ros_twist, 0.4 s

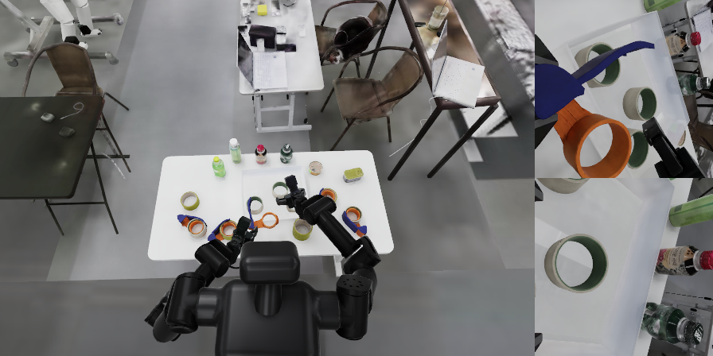R 577 -71 109, 63 30 -72, 43 -90 1, 106. L 389 101 137, 73 -27 -62, -39 -92 -6, 43. Camera -100 -17 1474, 49 3 -87, 3 -100 -2

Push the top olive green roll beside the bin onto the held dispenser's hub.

right_twist: {linear: {x: -0.131, y: -0.064, z: 0.001}, angular: {x: -0.09, y: 0.11, z: 0.43}}
right_gripper: {position: 0.107}
left_twist: {linear: {x: 0.000, y: 0.000, z: 0.000}, angular: {x: 0.00, y: 0.00, z: 0.00}}
left_gripper: {position: 0.000}
